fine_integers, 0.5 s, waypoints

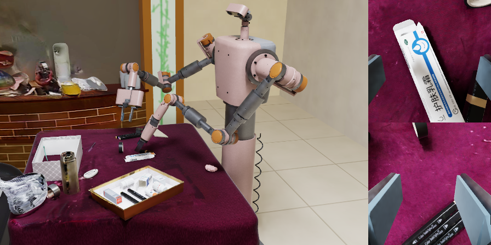R 544 -271 137, 29 39 -88, 82 -58 1, 40. L 532 -52 66, 48 -20 -85, -38 -92 0, 72. Camera 945 1739 857, -32 -88 -34, -94 34 0
54401,-27084,13721,-25257,-13117,-6567,4024,53171,-5202,6611,28677,-5701,8096,7236

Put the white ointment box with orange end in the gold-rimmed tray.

54408,-27069,13735,-25259,-13120,-6570,4030,53131,-5164,1990,28622,-5758,8153,7314
